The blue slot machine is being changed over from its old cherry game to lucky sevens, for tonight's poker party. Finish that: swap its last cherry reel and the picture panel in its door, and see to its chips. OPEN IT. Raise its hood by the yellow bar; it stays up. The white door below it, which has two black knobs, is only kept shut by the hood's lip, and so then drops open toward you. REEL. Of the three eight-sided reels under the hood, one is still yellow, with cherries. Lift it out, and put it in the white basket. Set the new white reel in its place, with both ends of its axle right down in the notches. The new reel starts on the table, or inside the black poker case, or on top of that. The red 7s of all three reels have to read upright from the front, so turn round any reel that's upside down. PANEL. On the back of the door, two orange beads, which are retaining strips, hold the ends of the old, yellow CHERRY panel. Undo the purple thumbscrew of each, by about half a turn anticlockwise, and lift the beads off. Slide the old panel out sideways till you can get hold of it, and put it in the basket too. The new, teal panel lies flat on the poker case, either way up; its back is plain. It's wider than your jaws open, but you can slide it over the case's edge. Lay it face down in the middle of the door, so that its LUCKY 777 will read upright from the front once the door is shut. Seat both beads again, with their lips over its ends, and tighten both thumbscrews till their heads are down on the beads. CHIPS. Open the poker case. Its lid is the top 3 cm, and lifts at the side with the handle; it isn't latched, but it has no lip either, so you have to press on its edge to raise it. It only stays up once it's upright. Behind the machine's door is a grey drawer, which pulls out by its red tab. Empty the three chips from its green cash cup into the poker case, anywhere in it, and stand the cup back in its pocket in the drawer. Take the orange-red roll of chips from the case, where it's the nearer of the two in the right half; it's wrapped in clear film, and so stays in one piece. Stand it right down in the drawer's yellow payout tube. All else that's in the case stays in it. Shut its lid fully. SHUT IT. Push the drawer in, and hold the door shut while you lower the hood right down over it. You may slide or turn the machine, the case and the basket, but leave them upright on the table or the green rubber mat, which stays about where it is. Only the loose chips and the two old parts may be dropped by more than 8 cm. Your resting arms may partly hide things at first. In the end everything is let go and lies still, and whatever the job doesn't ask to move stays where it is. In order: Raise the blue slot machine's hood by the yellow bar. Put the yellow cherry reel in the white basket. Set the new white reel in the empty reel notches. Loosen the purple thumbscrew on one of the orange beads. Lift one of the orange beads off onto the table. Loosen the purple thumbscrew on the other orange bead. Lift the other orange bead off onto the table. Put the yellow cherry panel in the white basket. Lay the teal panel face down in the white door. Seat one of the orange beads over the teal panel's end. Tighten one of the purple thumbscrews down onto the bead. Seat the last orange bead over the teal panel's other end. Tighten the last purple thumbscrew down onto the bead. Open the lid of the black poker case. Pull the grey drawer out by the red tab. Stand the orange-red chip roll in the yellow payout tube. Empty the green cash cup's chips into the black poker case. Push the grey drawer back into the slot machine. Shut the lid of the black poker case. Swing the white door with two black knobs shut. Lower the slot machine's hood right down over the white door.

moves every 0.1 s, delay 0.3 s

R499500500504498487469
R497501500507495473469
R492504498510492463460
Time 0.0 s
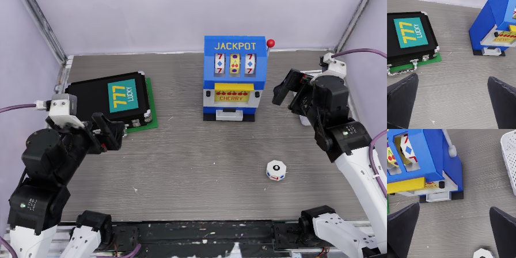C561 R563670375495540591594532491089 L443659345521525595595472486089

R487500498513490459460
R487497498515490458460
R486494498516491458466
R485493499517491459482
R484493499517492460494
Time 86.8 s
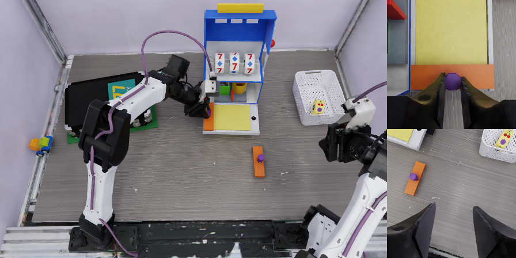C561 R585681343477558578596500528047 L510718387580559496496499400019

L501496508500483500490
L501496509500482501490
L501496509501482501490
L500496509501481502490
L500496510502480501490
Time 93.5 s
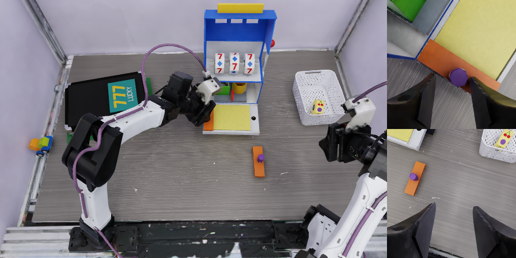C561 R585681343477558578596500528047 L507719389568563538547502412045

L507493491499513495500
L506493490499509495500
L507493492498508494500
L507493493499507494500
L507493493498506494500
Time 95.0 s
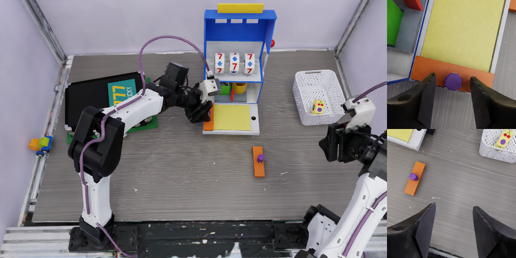C561 R585681343477558578596500528047 L510717387579559516520499402045

L500500501500499500492
L500500501500499500492
L500500501500499500484
L500500501500500500484
L500500501500500500484
L499500501500500500484
L499500501500500500486
L499500500500500500487
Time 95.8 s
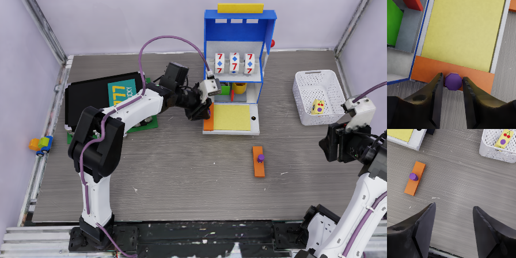C561 R585681343477558578596500528047 L510717387579559516520499402026

L499500501500500500492
L499500500500500500492
L501499503500494500492
L502498505500488499490
L501499505500485499490
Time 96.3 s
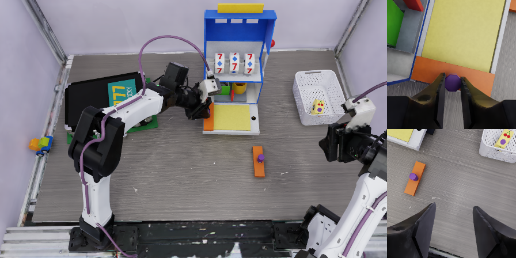C561 R585681343477558578596500528047 L510717388579559516520500402020

L501499505502483500490
L499499506503482501490
L498499506503481501490
L498499506503479501490
L497499507504478501490
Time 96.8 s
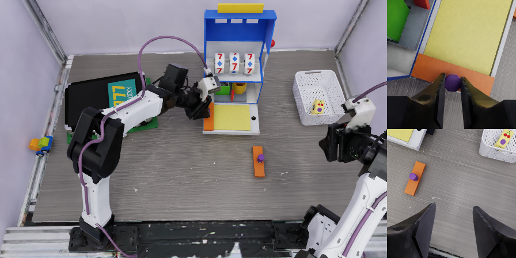C561 R585681343477558578596500528047 L510717388578559522530496405020

L496499507504475501490
L495499507504474501490
L494499507504472501490
L493500507503471501490
L492500507503469501490
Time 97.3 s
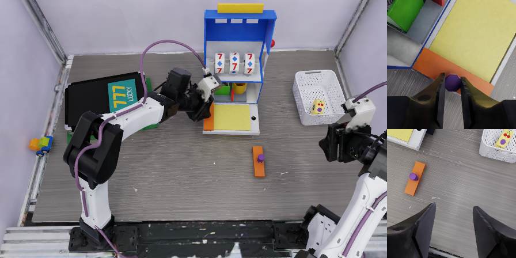C561 R585681343477558578596500528047 L509717389572560535546495411020

L491501507503468501490
L490501506503467501490
L490501505503467500490
L489502504503468500490
L489502504503468500490
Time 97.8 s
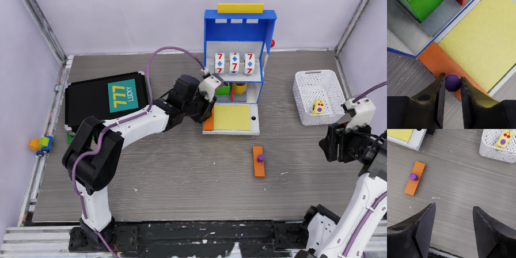C561 R585681343477558578596500528047 L509717389557561555571497429020

L489502503503469500490
L489503502502470500490
L490503501502472500490
L490503501501473501490
L490503500501475502490
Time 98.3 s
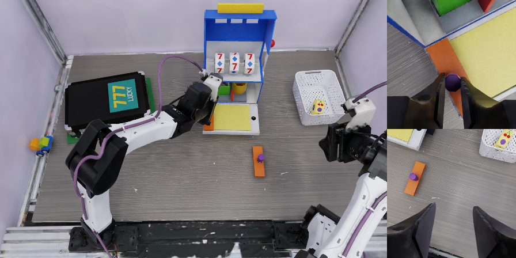C561 R585681343477558578596500528047 L508717389537561570589499454020

L491503500501476502490
L491503500501478502490
L492503499501480502490
L491503499501481501490
L491503499501481501490
